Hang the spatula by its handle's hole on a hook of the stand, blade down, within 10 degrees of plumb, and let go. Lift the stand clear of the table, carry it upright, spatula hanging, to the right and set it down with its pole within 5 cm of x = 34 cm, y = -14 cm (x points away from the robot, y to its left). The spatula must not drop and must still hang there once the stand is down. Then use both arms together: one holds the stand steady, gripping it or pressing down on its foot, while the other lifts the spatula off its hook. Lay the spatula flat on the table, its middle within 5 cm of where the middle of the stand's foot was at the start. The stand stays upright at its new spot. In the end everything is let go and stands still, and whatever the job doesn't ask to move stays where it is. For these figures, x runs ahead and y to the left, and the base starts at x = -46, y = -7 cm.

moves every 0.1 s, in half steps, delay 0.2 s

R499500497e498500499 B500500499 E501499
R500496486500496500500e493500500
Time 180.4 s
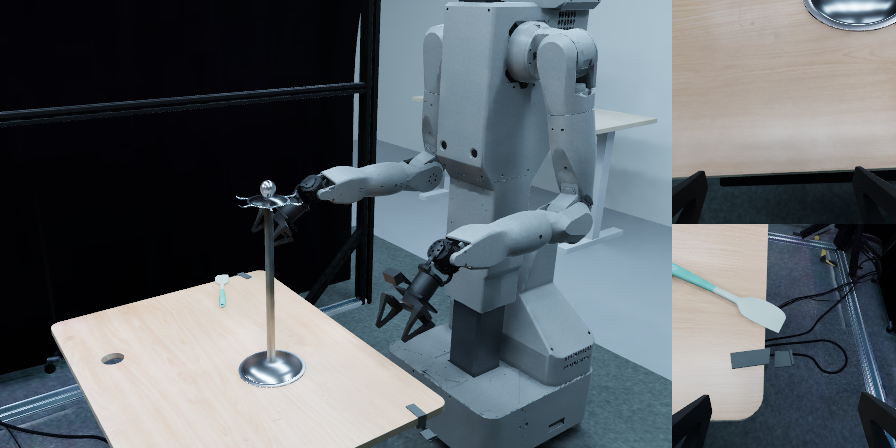C520 R443670683427559466446481582089e575643759 L530679562440565453446511584090e650643652 E500553

R500490471500492500500e484500499 L501502503
R501486455498486499500e475498498 L501502503
R496480445499484502500e466498497
R496478437501482503500e458496498
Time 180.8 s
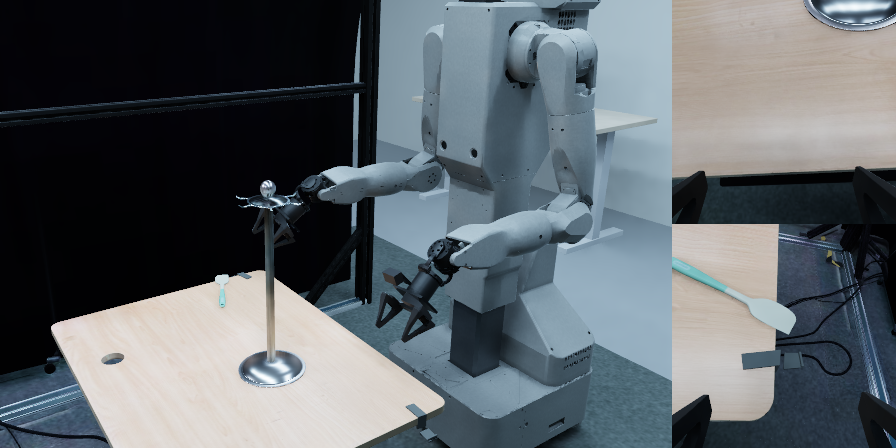C520 R445669678429559461441482579089e573642759 L530679562440565453446511584090e650643652 E500553

R500476428502478501500e451494498
R502476425502474501500e443492498
R503474423502472501500e439490498
R505476424504470501500e435486497
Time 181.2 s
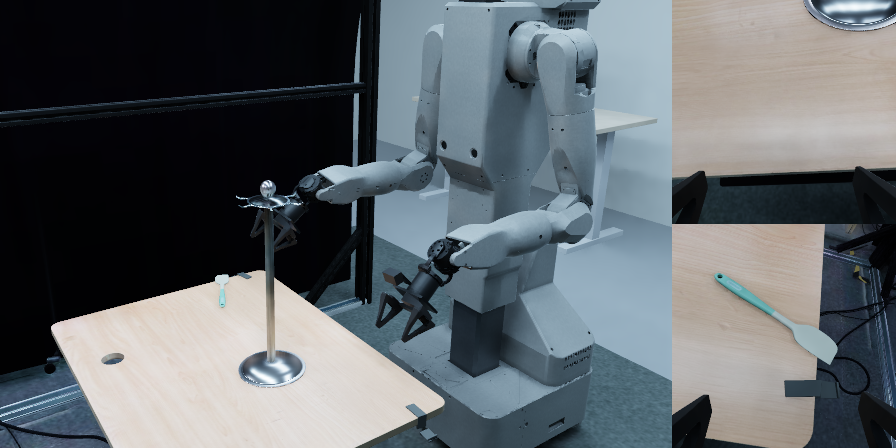C520 R447666663437560451429481568089e565641758 L530679562440565453446511584090e650643652 E500553

R508476426507470500500e431484499
R511478430509470501500e426480499
R512482436512468501500e425476500
R512488446514468500500e422472501
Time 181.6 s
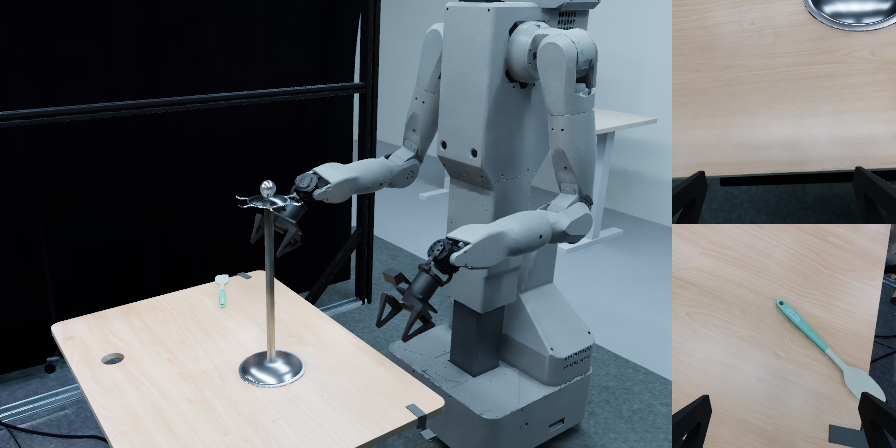C520 R451664649448562442417480552089e555639758 L530679562440565453446511584090e650643652 E500553

R511492455514470500500e421470503
R508496467517470499500e422466505
R506502480520472499500e421462507
R500504493522474500500e422458508
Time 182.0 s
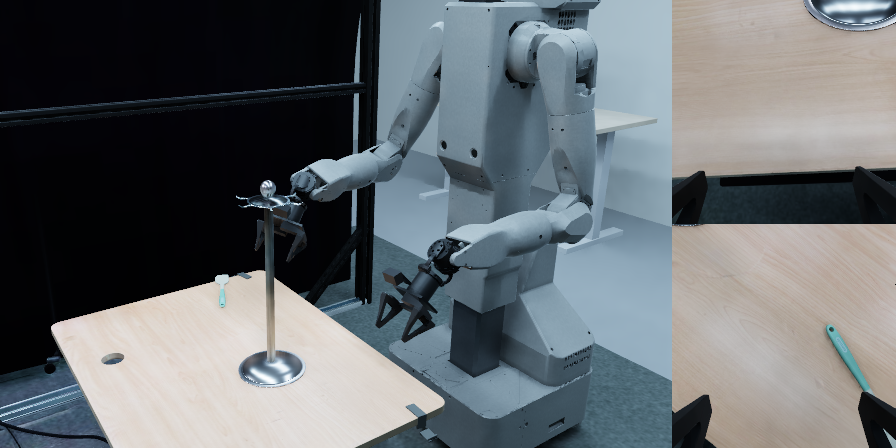C520 R458664637464569437407478528089e541634759 L530679562440565453446511584090e650643652 E500553

R495508504523476498500e424456509
R488512518524478497500e427452512
R480512530526480498500e429450513
R475512541527484499500e432448515
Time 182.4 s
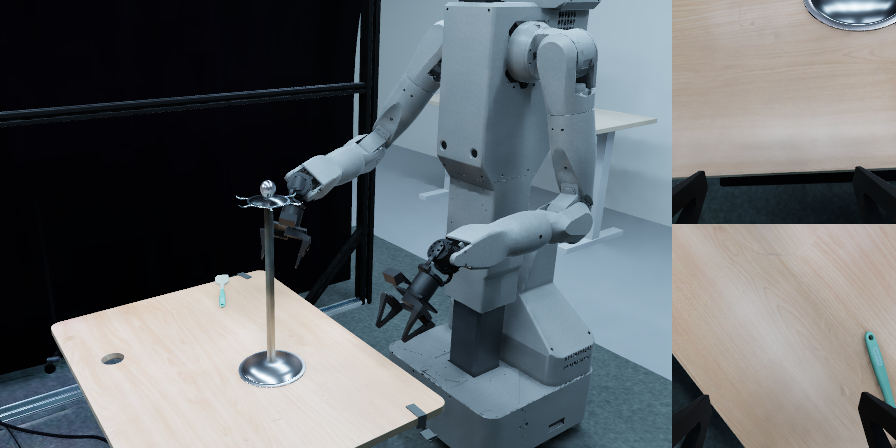C520 R462669635481581445402479503089e525625761 L530679562440565453446511584090e650643652 E500553

R469510549527486499500e437448515
R467508557526488498500e440446518
R462506564526492498500e445446518
R458504570527494496500e449446519
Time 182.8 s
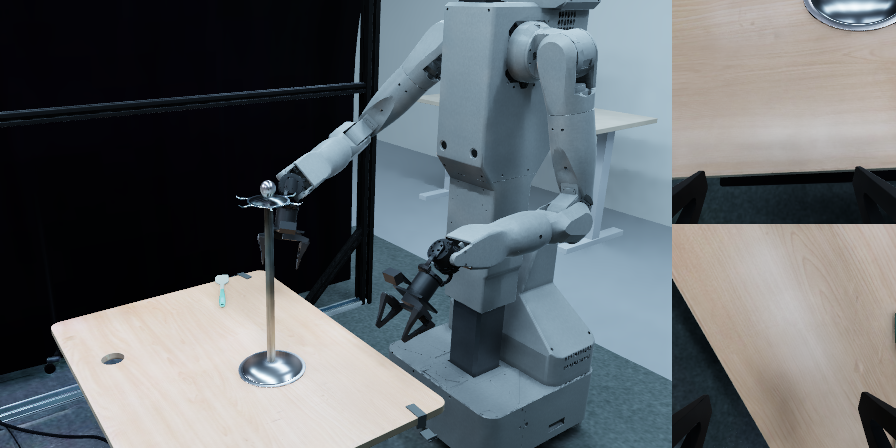C520 R461674643489590458402483488089e515617763 L530679562440565453446511584090e650643652 E500553

R456502574527496496500e454448518
R453498574524498497500e459450518
R456494574523500498500e463452519
R457492572520502499500e468456519
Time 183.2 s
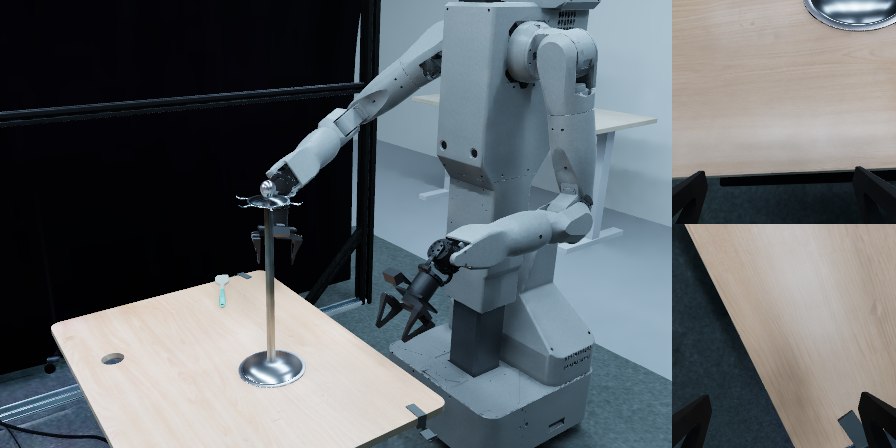C520 R456678659496597478402492480089e505607767 L530679562440565453446511584090e650643652 E500553

R460490567518502498500e472458517
R463490562517504497500e476462515
R466490554514504497500e479468513
R470488545511502498500e484472513
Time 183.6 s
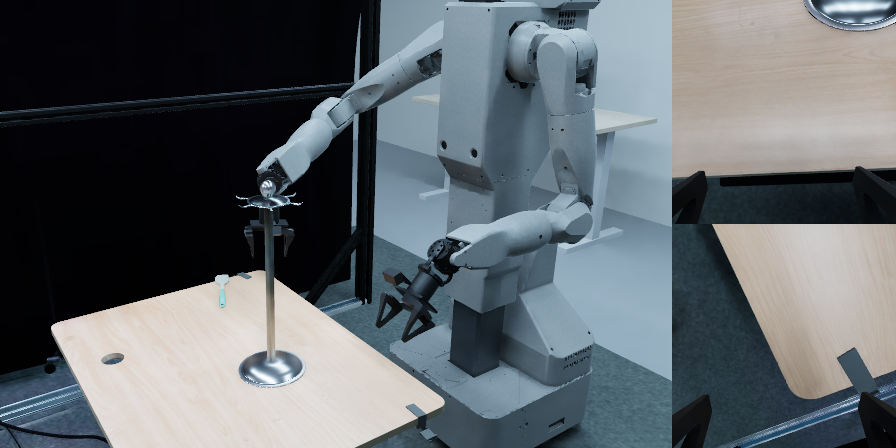C520 R451678672499600491402497479089e500600771 L530679562440565453446511584090e650643652 E500553

R477490538508502498500e488478511
R482490527507502500500e492484509
R490492515e494490506
R493494503e496494502
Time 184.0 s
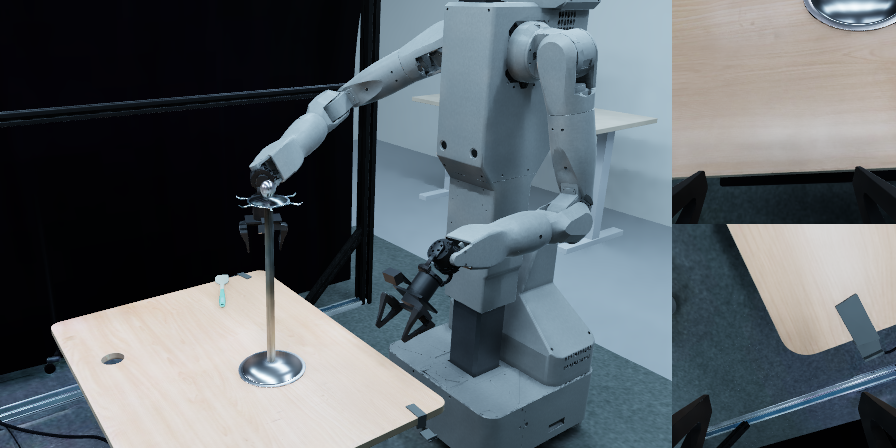C520 R447677681500600499402500480089e497595773 L530679562440565453446511584090e650643652 E500553

R496494499
R497496498
R498496499
R498496499
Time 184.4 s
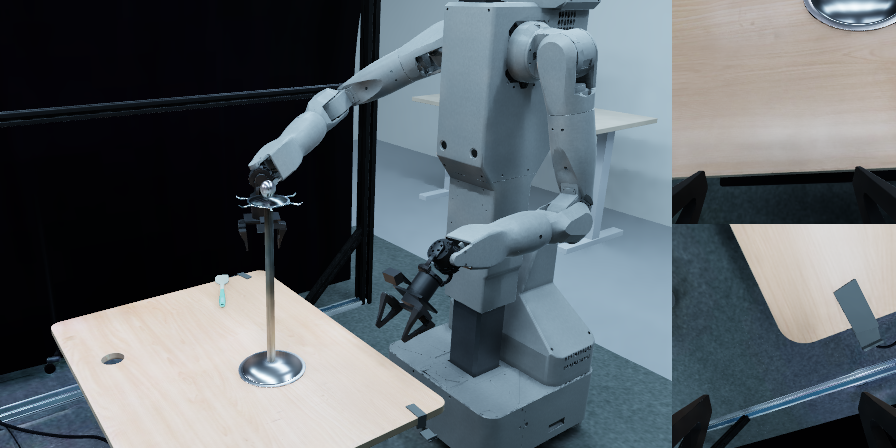C520 R446677682500600500402500481089e497594773 L530679562440565453446511584090e650643652 E500553

R498496499
R498496499
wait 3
B504503500
B508506499
B513508500
B516510500
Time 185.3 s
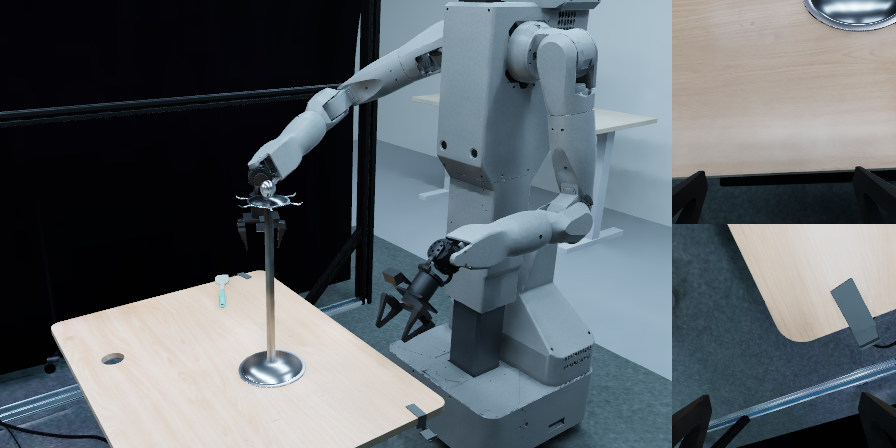C520 R445677682500600500402500481089e496594772 L530679562440565453446511584090e649643651 E500553

B517511500
B517511500
B517511500
B517511500
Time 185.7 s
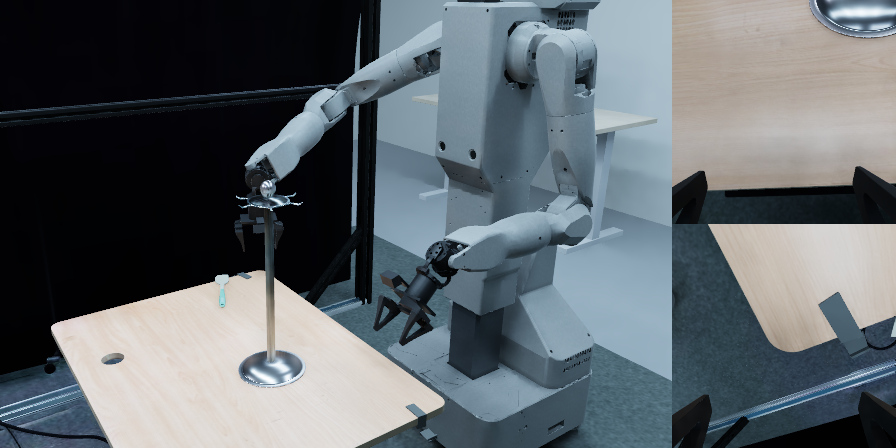C520 R444677678500600500402500481089e495594769 L528679558440565453446511584090e648643648 E500553

B517511500
B517511500
B517511500
B517511500
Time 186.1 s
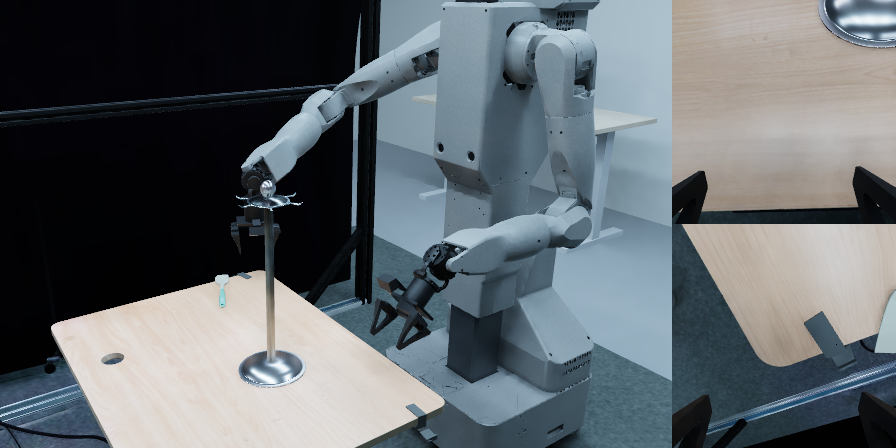C520 R442677674500600500402500481089e493594765 L526679554440565453446511584090e646643643 E500553

B516511500
B516511500
B516511500
B517511500
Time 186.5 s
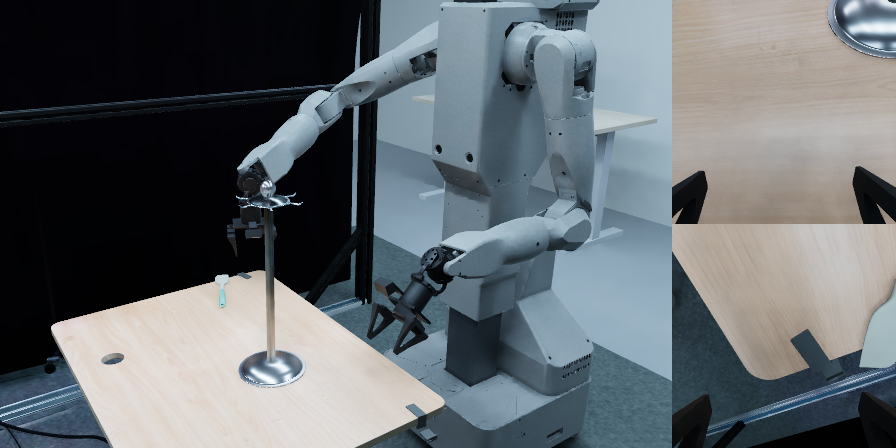C520 R440677669500600500402500481089e491594760 L524679549440565453446511584090e644643639 E500553

B517511500
B517511500
B517511500
B517511500
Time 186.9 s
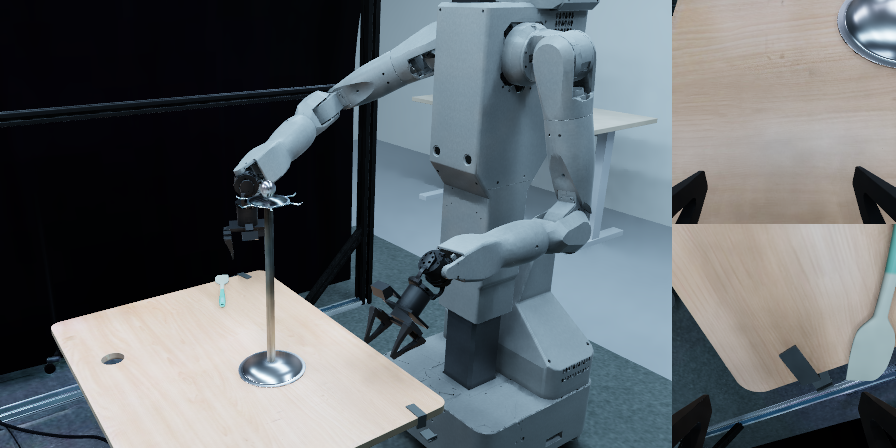C520 R438677665500600500402500481089e489594756 L522679545440565453446511584090e642643634 E500553

B517511500
B517511500
B517511500
B517511500
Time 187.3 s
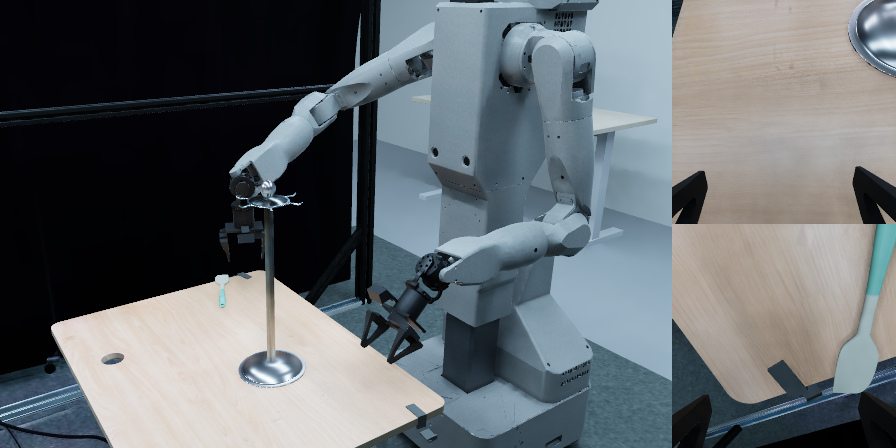C520 R436677660500600500402500481089e487594751 L520679540440565453446511584090e640643630 E500553

B517511500
B517511500
B517511500
B517511500
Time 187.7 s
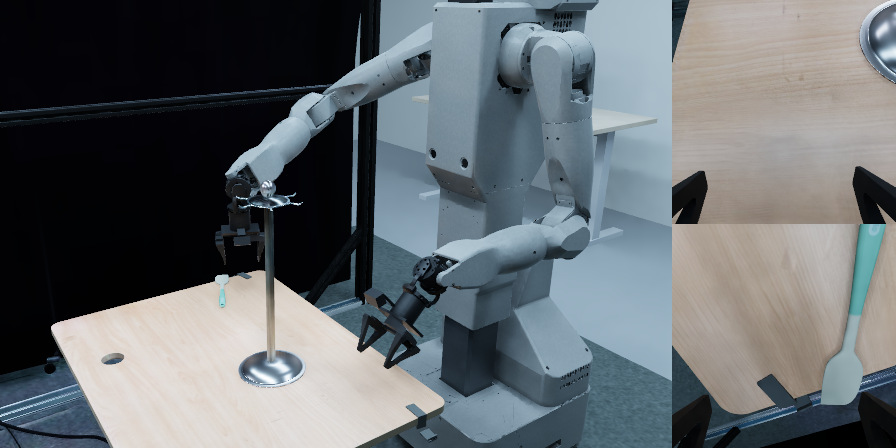C520 R434677656500600500402500481089e485594747 L518679536440565453446511584090e638643625 E500553

B517511500
B517511500
B517511500
B517511500
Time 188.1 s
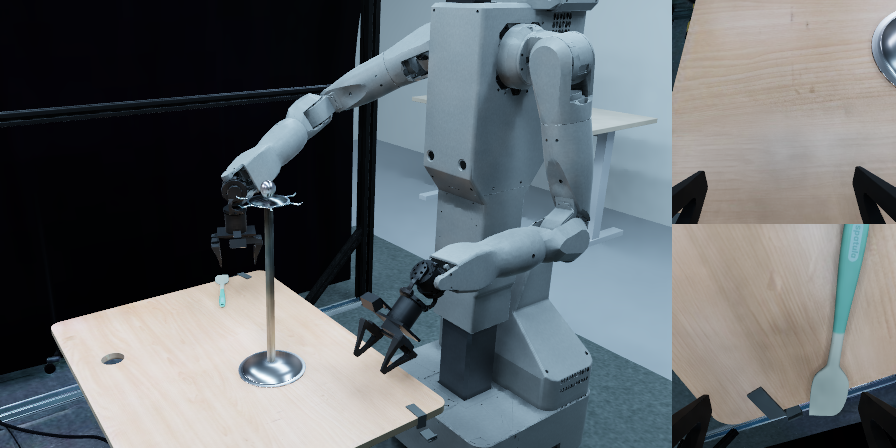C520 R431677651500600500402500481089e483594742 L516679530440565453446511584090e636643620 E500553

B517511500
B516511500
B516511500
B516511500
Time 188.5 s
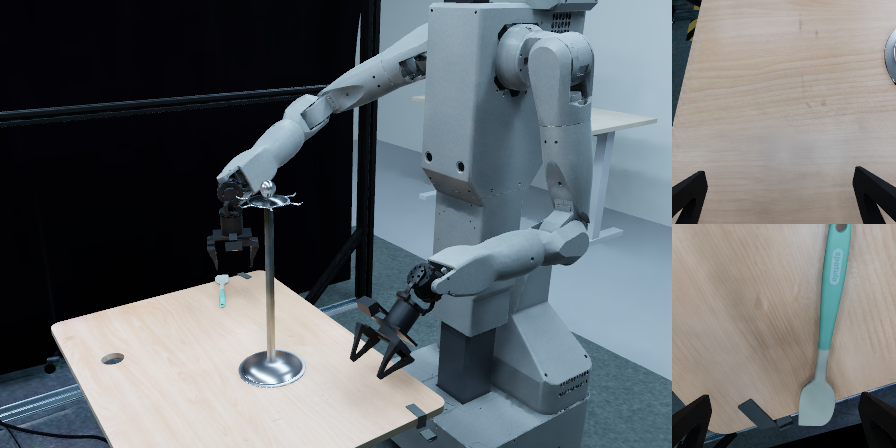C520 R430677647500600500402500481089e481594738 L514679526440565453446511584090e634643616 E500553

B517511500
B517511500
B517511500
B517511500
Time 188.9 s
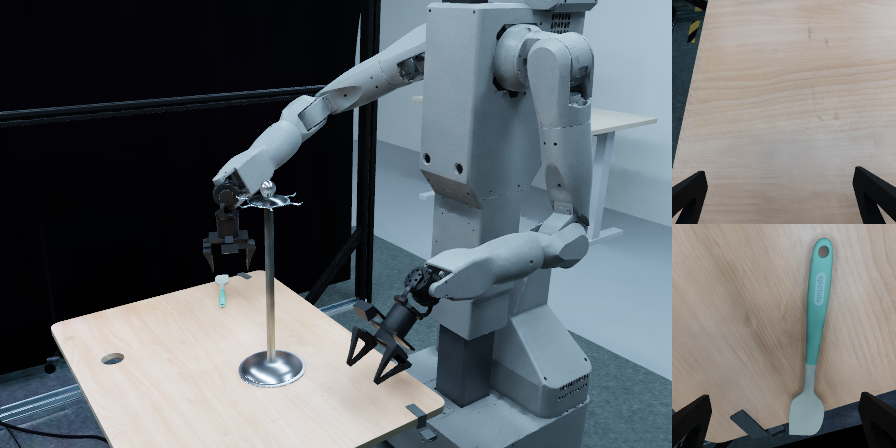C520 R428677642500600500402500481089e479594733 L512679521440565453446511584090e632643611 E500553

B517511500
B517511500
B517511500
B517511500
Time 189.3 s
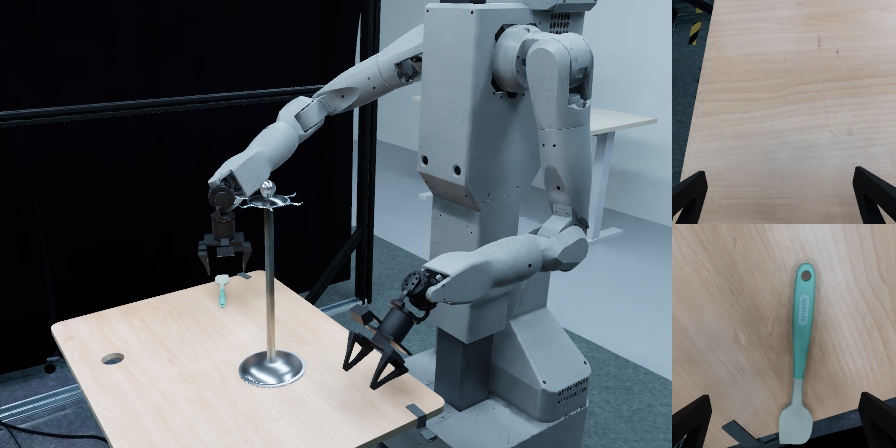C520 R426677637500600500402500481089e477594728 L510679517440565453446511584090e630643607 E500553

B513508500
B508505500
B504503500
hold
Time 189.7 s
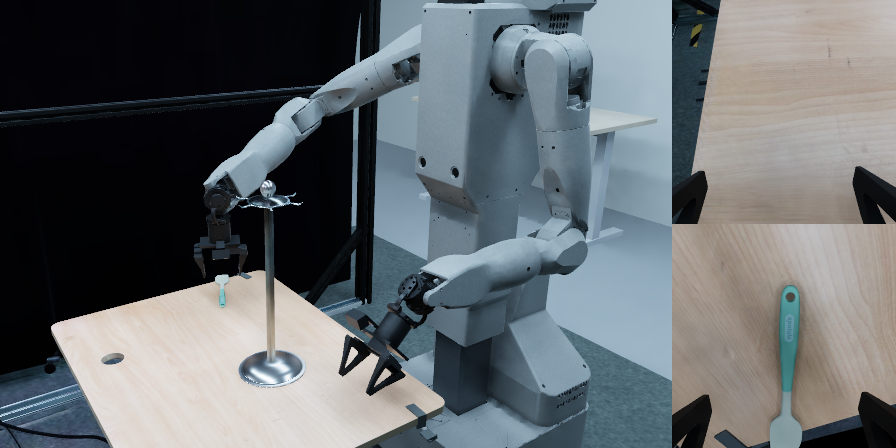C520 R424677633500600500402500481089e475594725 L508679513440565453446511584090e629643603 E500553

hold
hold
R500518500500500500473 L488490514498506506500
R501534498500498500473 L477480528498512513500
R502540501500498500484 L466470544497518519492
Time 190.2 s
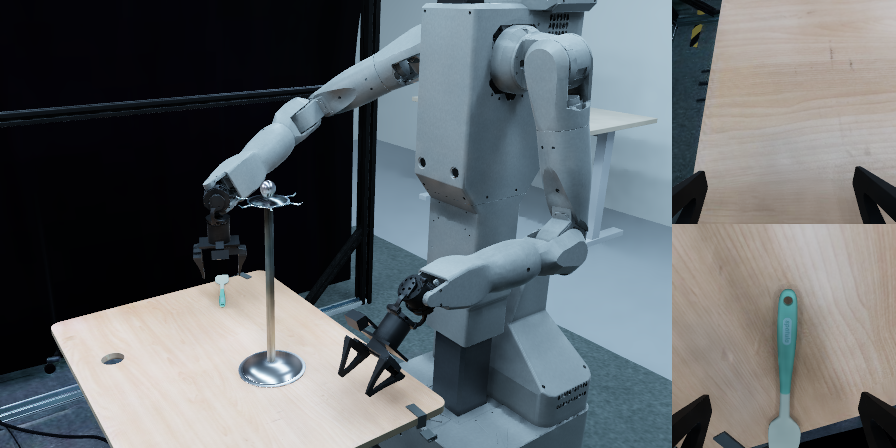C520 R424677633500600500402500481083e475594724 L508679513440565454447510584090e629643603 E500553

R510540499 L467468550496520521492
R507528500 L479478534497514515500
R503524499500498500490 L478478533497514515500
R501524498500496500490 L468468541497518519500
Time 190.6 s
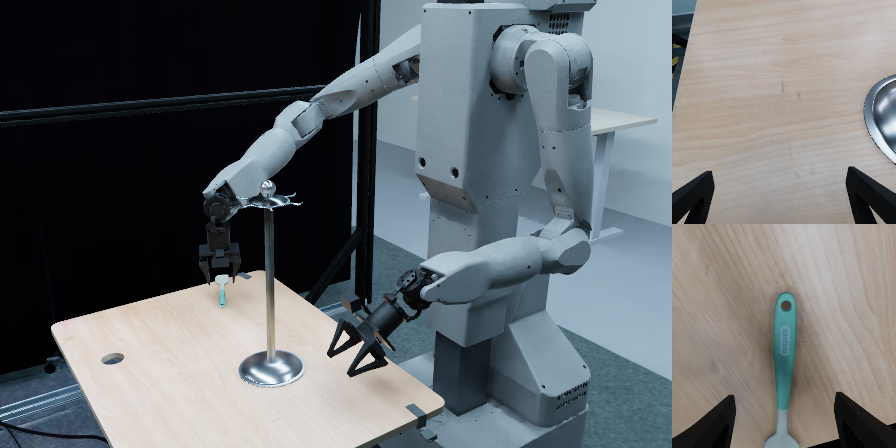C520 R424683634500600501402500480060e476596722 L500672523426554461457505590081e631643603 E500553

R503520499 L472472539498516518500
R506520499500498500496 L473474537496514517491
R503520499 L468470544497518519491
R502520501 L474478538497516515500
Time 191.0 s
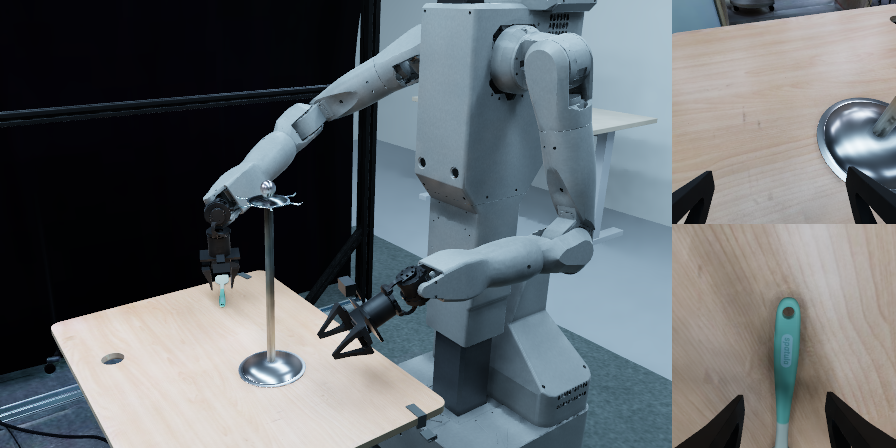C520 R423686633500600500402500479048e477598721 L494666530416543468466502594077e633643603 E500553

R503518499 L474474535497514515496
R503516499 L469468539497516519500
R504514498 L472472534498516518500
R503514499 L476478532497514515496
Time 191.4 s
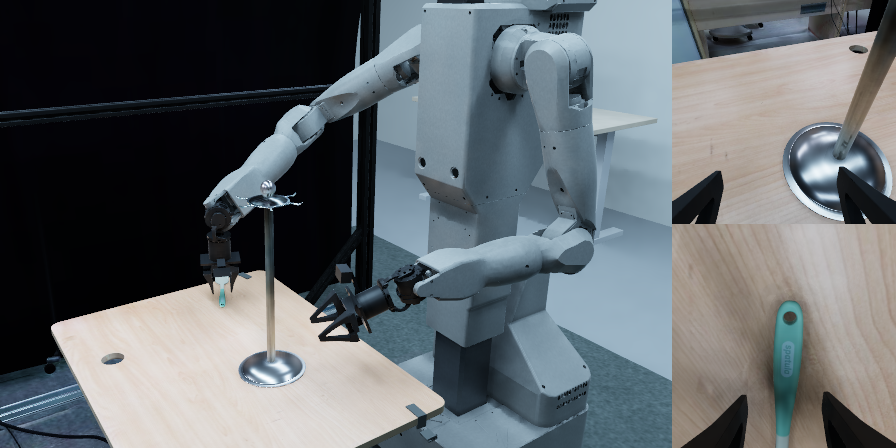C520 R423689634499600500402500479045e478599720 L488661538409533477476500597069e633643603 E500553

R503514499 L477480523497512512500
R503512499 L478478519497510512500
R503510499 L481480518498508511500
R501510498 L486486514497506508500
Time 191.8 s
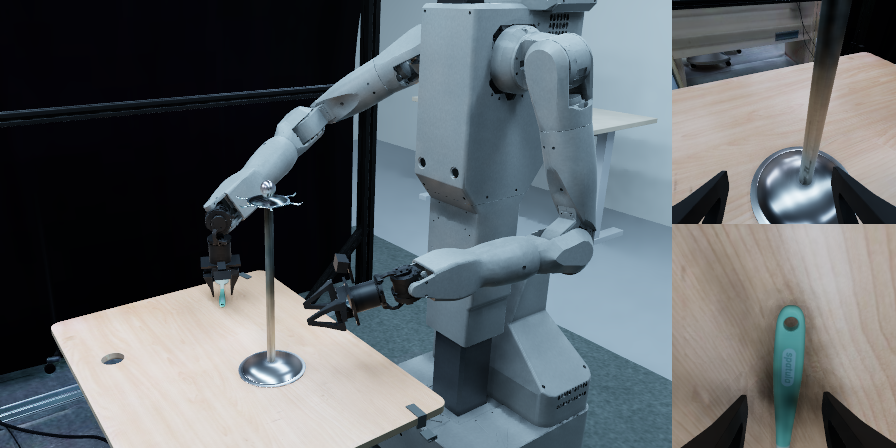C520 R424691634499600500402499479045e478600720 L483657545404523486485499599063e633643603 E500553

R501510498 L488490511498506506500
R503510499 L489490509498506506500
R503510499e509514497 L490488508498504506500
R503510499e509514497 L490488508499504504500
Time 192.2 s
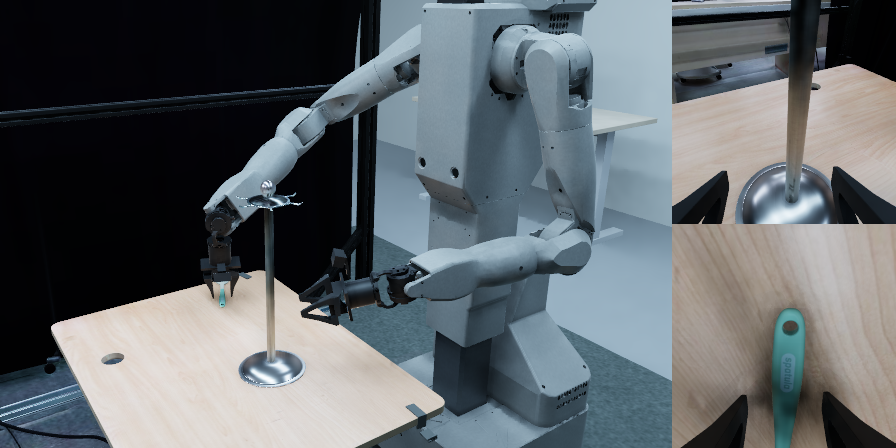C520 R423692634499600500402499479045e478600719 L480654549402517490490500600063e631643602 E500553

R507514500 L492490509499504504500
R507512500 L491492506499504504500
R506508499 L495496504
R503504499 L497498501
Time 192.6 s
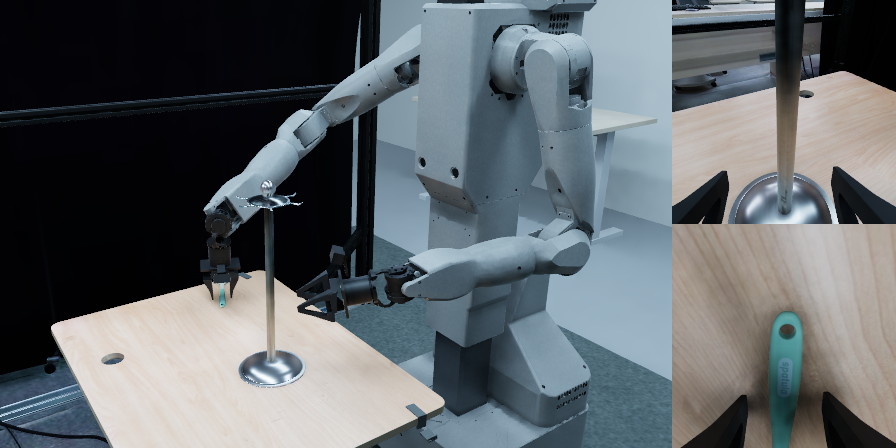C520 R423693633499600500402499479045e479602719 L479653550401515493492500600063e631643602 E500553

R503504499 L498496499
R503504499 L498496499
R503504499 L498496499
R503504499
R503504499
R503504499
R503504499
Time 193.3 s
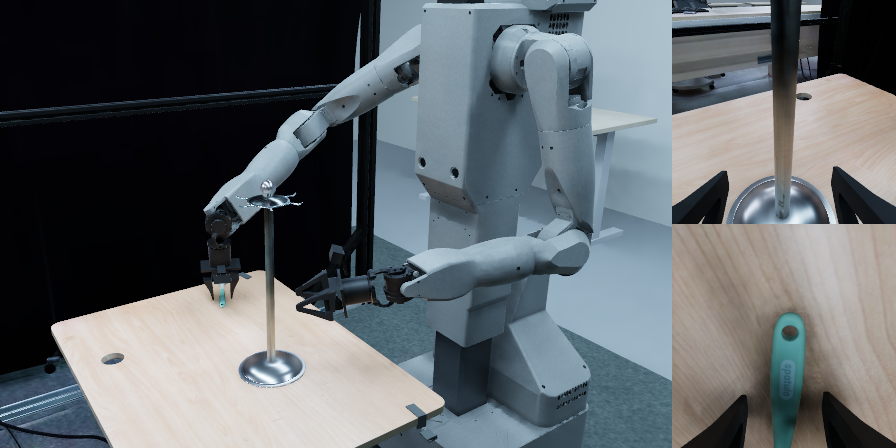C520 R423693633499600500402499479045e479602719 L479652550401514493493500600063e630643602 E500553

R503504499
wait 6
R503502499500500500460
R503502499500500500460
R494502498499500502471
R487500501498500506485
R490498501499500504485
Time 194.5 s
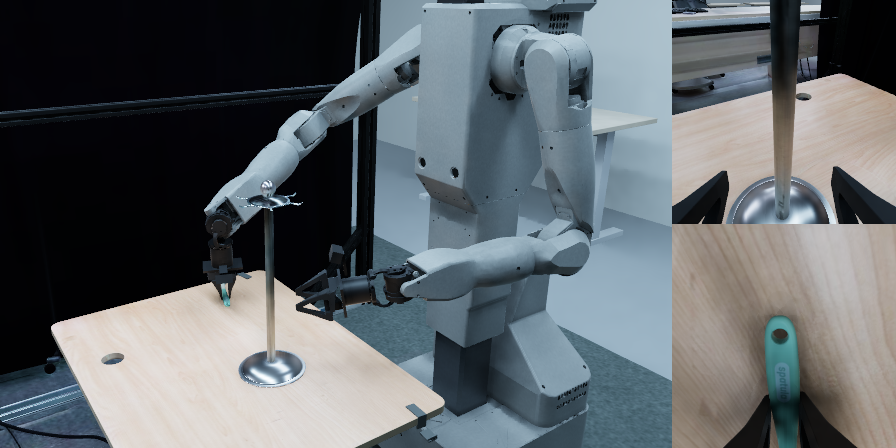C520 R425693634503600500402503479017e480602719 L478652551401514493493500600063e630643601 E500553

R492500502501498506485
R491474503 L481502499
R491446503 L462500499
R498424492488500499490 L451496498
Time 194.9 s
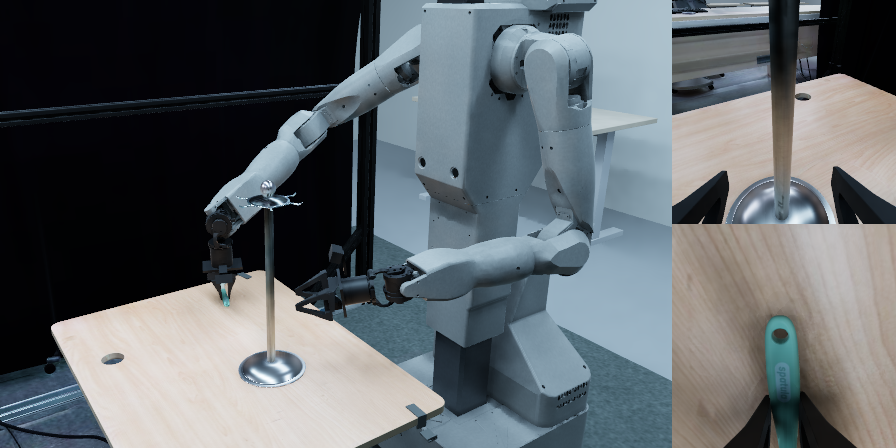C520 R425693633501600500402501478017e480601720 L478653551401514494494500600063e629643601 E500553

R493412486478502497490 L448494499
R499418483471504497490 L454496501499500502491
R517434482468502493490 L461500501500500500491
R521470494481500492490 L477500499
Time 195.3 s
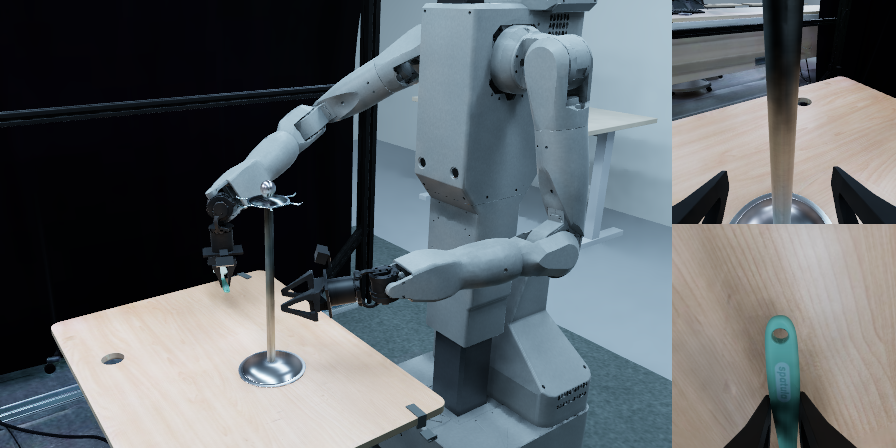C520 R426680629502599489402500478017e479599724 L470652550401514494494500600061e623643599 E500553

R519470493480500494490 L478500497500498500494
R516448479470500494490 L471502500500498500494
R524432471462498492490 L466502501500500500490
R523436477464500493490 L463496502502500501493
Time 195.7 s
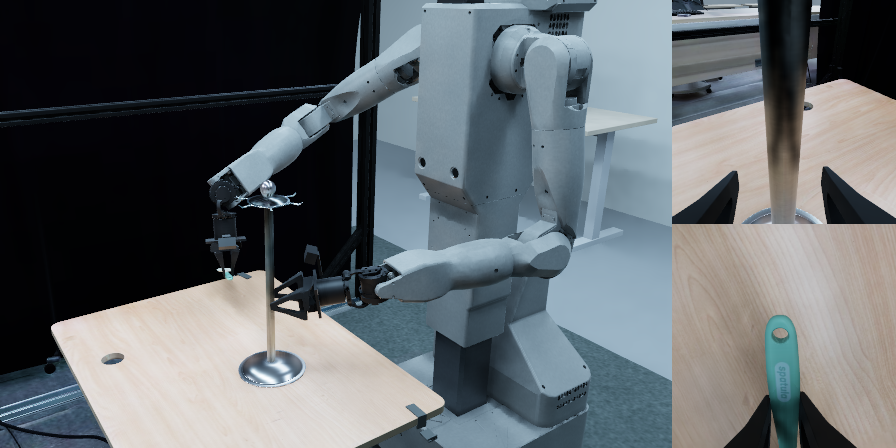C520 R431672624507595471402501478017e482600731 L465653550401514494494501600049e618643598 E500553

R514464493482500495490 L477494499
R518468491483500493490 L490496501500500500491
R519448479473500494490 L498502503500500500491
R514452483476500496490 L501504503500498500495
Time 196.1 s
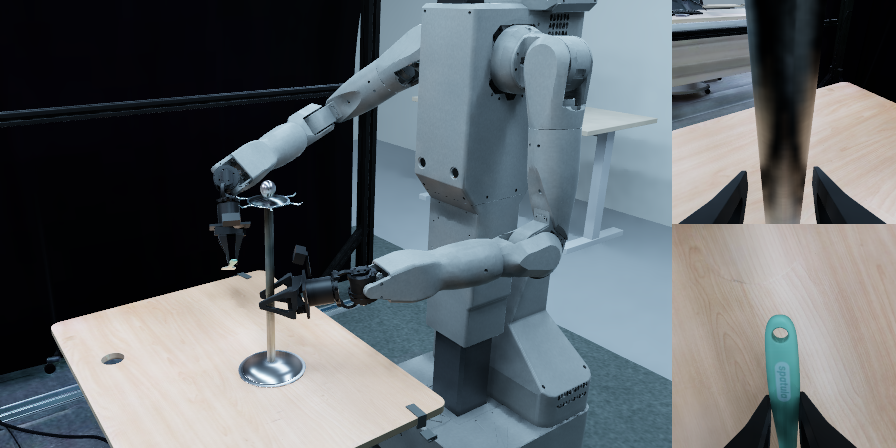C520 R435662619511586451402500478017e485601737 L459652549401514494494500600037e613642597 E500553

R517456485479498496490 L501504503500498500490
R519444479476500493490 L499504504501500498490
R516450484479500496490
R517448482479498496490 L500502500500500500481
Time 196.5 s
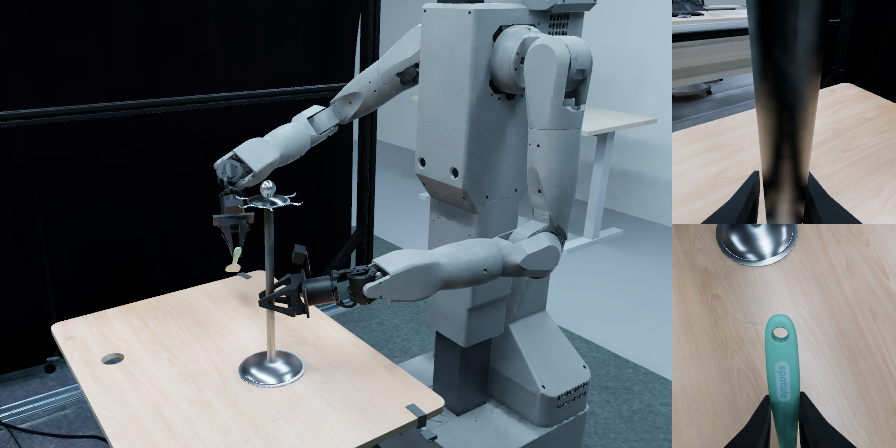C520 R439653613515576436402501478017e488602740 L459652549401514494494500600022e612642597 E500553

R517438478473500494490 L500502500500500500481
R516446479477500494490 L500502500500500500484
R520446480479498496490 L500500500500500500484
R522436474474498495490 L500500500500500500484
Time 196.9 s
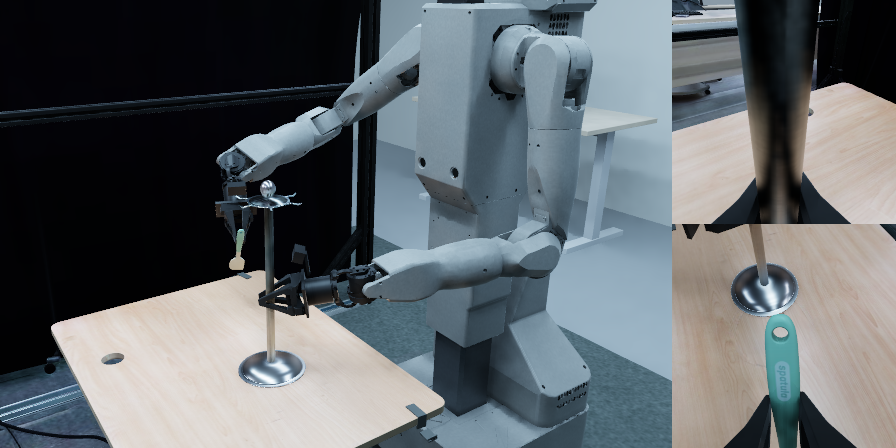C520 R442642609517562424402501478017e491604742 L459652550401514494494500600018e612642598 E500553

R523436472474498495490
R522438474476498496490
R523434472476498493490
R523432472476498493490
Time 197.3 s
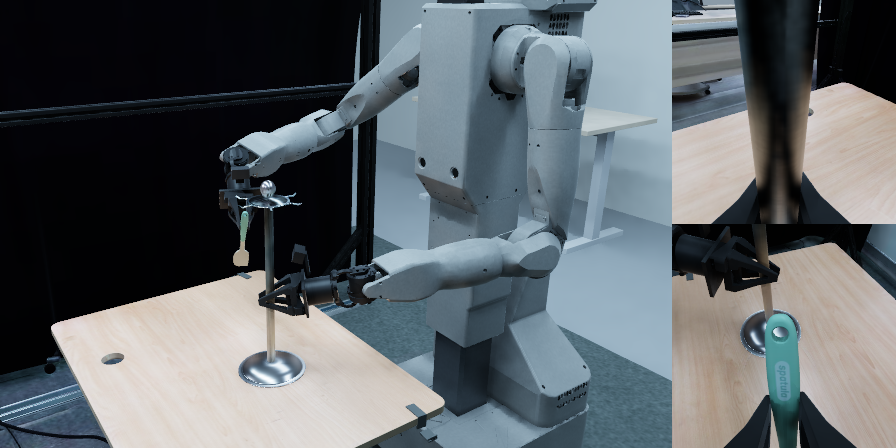C520 R445631604520548415402500478017e493606742 L459652550401514494494500600018e612642598 E500553

R523430472474498495490
R524428471474498495490
R524432471474498495490
R524438463476498496490
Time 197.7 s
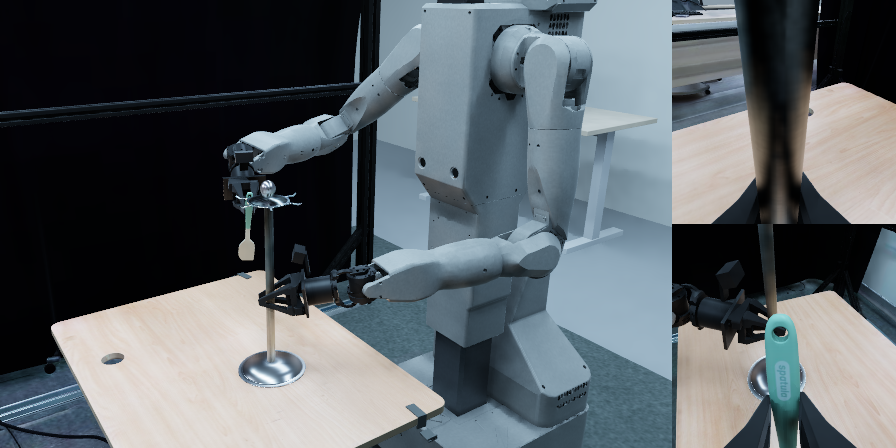C520 R450618598522532408403501477017e496610740 L459652550401514494494500600018e612642598 E500553

R525448459481498497490
R518462469487498498490
R513476470493498500490
R507486468
